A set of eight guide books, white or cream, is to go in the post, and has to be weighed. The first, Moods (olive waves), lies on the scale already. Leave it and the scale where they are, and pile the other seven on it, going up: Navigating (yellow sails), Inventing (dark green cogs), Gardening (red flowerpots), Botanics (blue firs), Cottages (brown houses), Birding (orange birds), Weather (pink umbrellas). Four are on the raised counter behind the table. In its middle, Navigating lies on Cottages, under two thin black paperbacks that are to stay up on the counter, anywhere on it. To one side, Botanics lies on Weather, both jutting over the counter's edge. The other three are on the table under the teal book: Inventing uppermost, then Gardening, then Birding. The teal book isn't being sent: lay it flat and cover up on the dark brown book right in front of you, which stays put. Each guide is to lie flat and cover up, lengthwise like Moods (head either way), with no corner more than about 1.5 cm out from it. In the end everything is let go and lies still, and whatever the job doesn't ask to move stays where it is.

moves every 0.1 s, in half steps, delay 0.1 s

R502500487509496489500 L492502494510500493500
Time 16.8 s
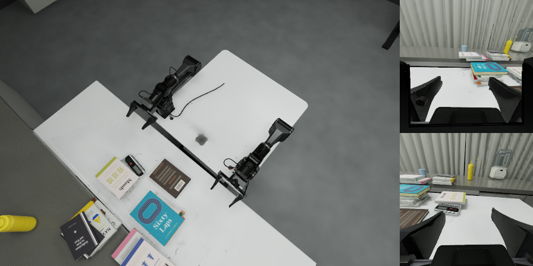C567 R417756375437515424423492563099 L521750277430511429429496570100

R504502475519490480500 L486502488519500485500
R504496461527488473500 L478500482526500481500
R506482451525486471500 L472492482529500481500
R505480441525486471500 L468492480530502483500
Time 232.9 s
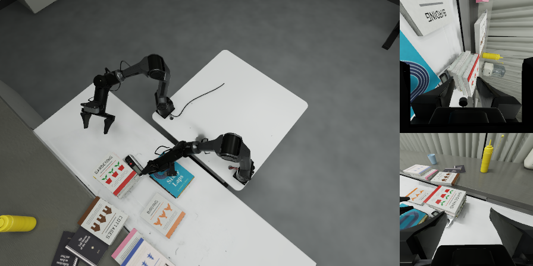C567 R379736354474552419405501531087 L436761307416539463466408481045

R522532491517514498494 L544492427496500504500
R522534491516514499487 L542492418497494508500
R522536491515516502488 L538492414497490511500
R522534491515516505494 L535490414498488513500
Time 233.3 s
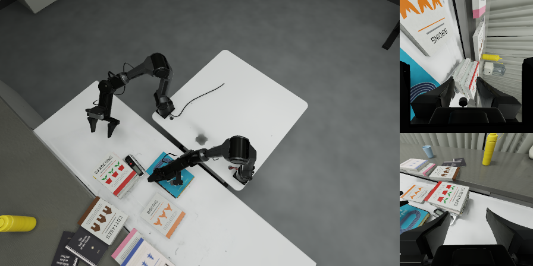C567 R385741351473559424406502535071 L444762296415538464465408483045

R520534492514516506487 L533488409498486513500
R517532492514516509487 L534486407497484514500
R513530493512514510493 L533486409497484514500
R512528492509514513488 L535484408496484517500
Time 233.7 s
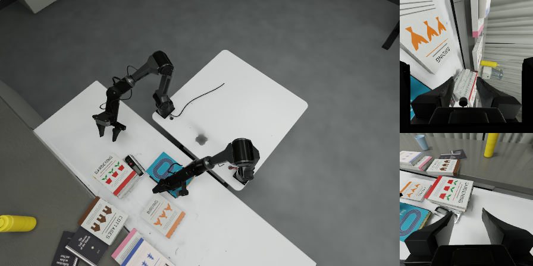C567 R391747347470564429408501540058 L450763283416537461467407482045

R510526491506512516488 L535480405495482518500
R507524490505512517493 L532478405496482520500
R506522489502510520487 L532476405496482520500
R505520487501510521488 L534476404495484521500
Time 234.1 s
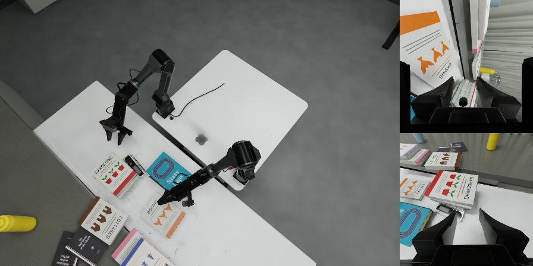C567 R397752345468566432410500543041 L456764270417534455471406481045

R505516487499508523494 L534476407495484521500
R502514485496506522488 L534478407495484521500
R502512479492504524488 L534482407496484520500
R501512477492502524493 L534484407495484518500
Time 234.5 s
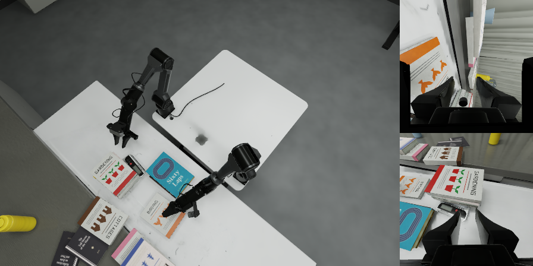C567 R402758342465566433411499545024 L462762257418530450476405482045

R500514473492502524490 L535484408496484520500
R497518470491502522490 L535484405496484520500
R497518470491502522495 L535482405496484520500
R497518467489500521493 L530480402495484521505
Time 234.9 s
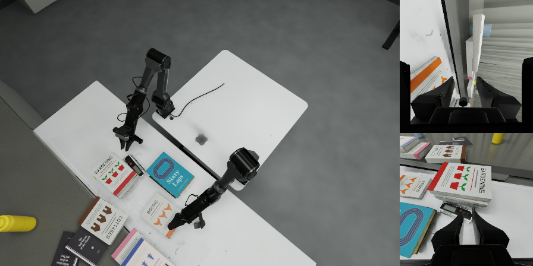C567 R406763339464564432411498546015 L469764245421528446479404481045

R496516466487500518494 L523474400493484522505
R494512464485498519500 L517470403495486524500
R493500469486494521500 L510470425493488522500
R496490469485492519492 L500470435495490521500
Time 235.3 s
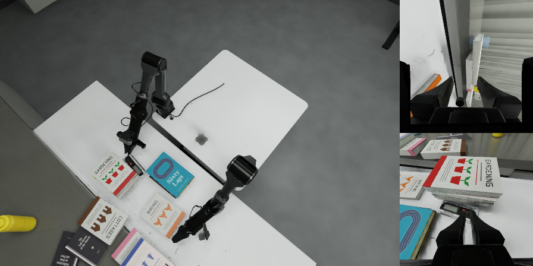C567 R408770336462564433413501549008 L473765233422526443482404481050

R498486469485490519492 L493470439494490520500
R500486467485490519500 L491470440494490520500
R500484467484490521500 L492470444495490518500
R498482469484490521500 L494472452495490518500
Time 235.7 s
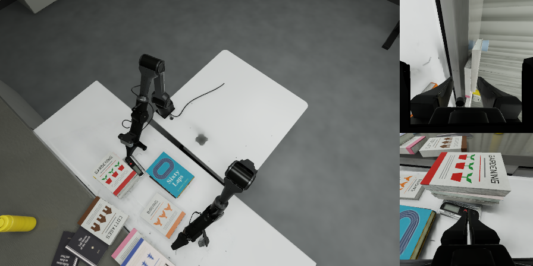C567 R409773335463563432413502549000 L471766227422525442483403481050

R497476473485490519500 L496470460495492518500
R497474473485490519500 L497470462496492517500
R498474474485488519500 L499470460495490518500
R500476473485488519500 L497470459495490518500
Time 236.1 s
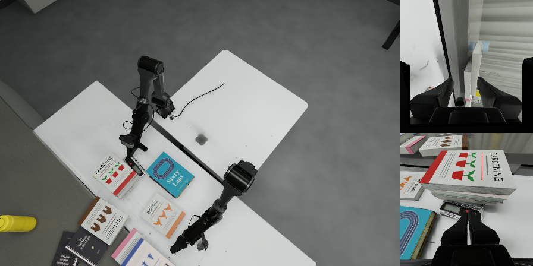C567 R409774334463563432413503550000 L470766225422524442484403482050

R501476472485488519500 L500472459496490517500
R501474472485488519500 L502468460495490518500
R501472475485488519500 L501466466495490518500
R498470477485490519500 L501468472496490517500
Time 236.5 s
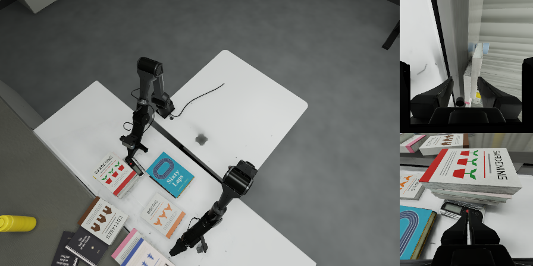C567 R410775333463562431413504550000 L470767222422524442484403482050

R498468477485490519500 L501466475496492517500
R495468477486488521500 L502466476496492517500
R495468477486490521500 L502466476496490517500
R495470480487490518500 L504466475496490517500
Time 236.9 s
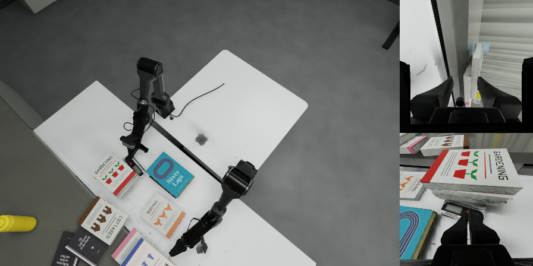C567 R410775333463561430413503549000 L469766222422523442485403482050

R495474483489492515500 L504470478495492515500
R496480487491494511500 L502476485497494511500
R496484490493498507500 L502486493498498507500
R496490496 L500494497
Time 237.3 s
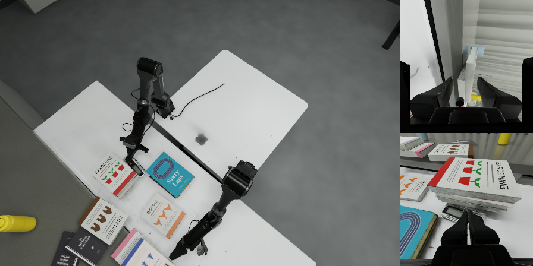C567 R410772331462555426411499545000 L470763219423518438491402482050

R499496499
hold
hold
hold
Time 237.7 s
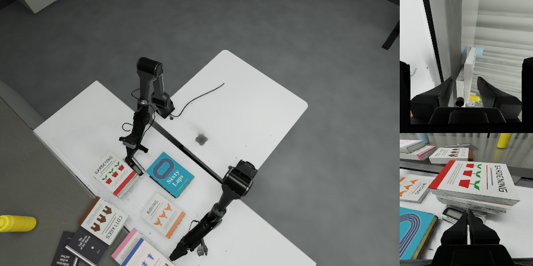C567 R409772330462554425411499545000 L470763219423517438492402482050

R493500493
R486500485
R488498487
R484490482
R482488481
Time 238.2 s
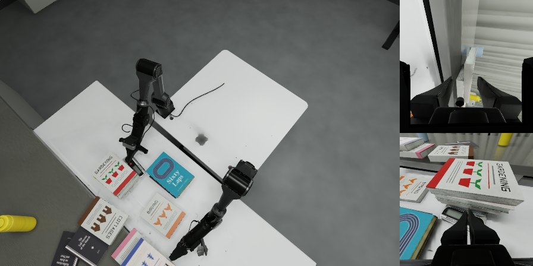C567 R409773329462555426411499545000 L470763219423518439492402482050

R481490479
R482490481
R482492484
R482490484
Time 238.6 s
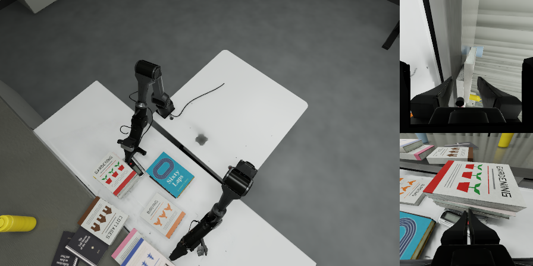C567 R407773327462555426410499545000 L470763219423518439492402482050

R484490485
R485488487
R488486490
R489486491
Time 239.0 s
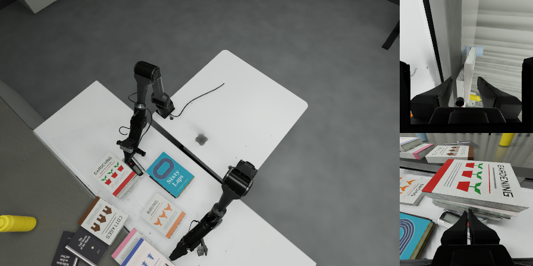C567 R407773326463556426410499544000 L470763219423518439492402482050

R488486492
R489486491
R490486493
R492488494
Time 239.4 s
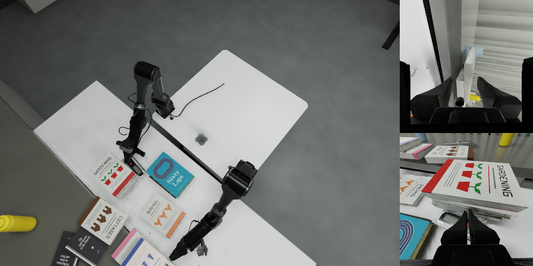C567 R406773326463556426410499544000 L470763219423518439492402482050

R494490497
R497492497
R499494499
R499494499
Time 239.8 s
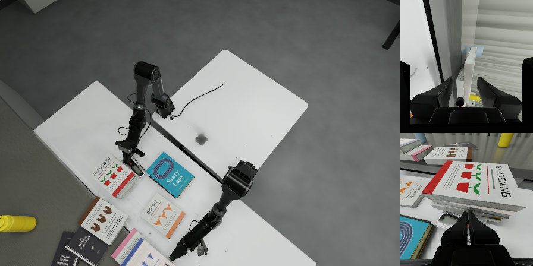C567 R405772325462556426411499545000 L470763219423518439492402482050

R499494499
R499496499
R499496499
R500496497
R499496499
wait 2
R508498512 L492498488
R515498525 L481496477
R521500538 L476496468
R528512551 L476502465
